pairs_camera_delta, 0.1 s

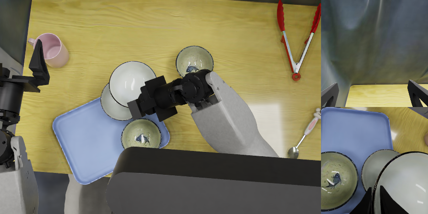R -56 -3 868, -68 21 70, -36 -93 -6, 11. L -293 -128 675, 8 -97 24, 100 8 -1, 89. Camera 1006, 0 -18 -98

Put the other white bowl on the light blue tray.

R: position x=-58 y=+23 z=-6 rotation rx=+0.0 ry=-1.6 rz=-9.3 grip=-11 | L: position x=+0 y=+0 z=+0 rotation rx=+0.1 ry=+0.0 rz=+0.0
